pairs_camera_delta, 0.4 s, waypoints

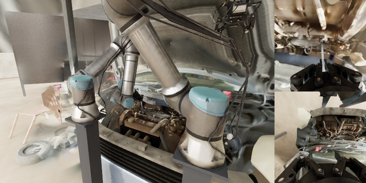R 466 -262 660, 24 74 63, -88 -12 47, 88. L 33 78 1227, 47 45 76, -86 5 51, 11. Camera 346, 0 -97 -26

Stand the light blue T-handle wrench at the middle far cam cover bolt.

L: position x=+8 y=+1 z=-5 rotation rx=+1.9 ry=-1.2 rz=+4.2 grip=-11
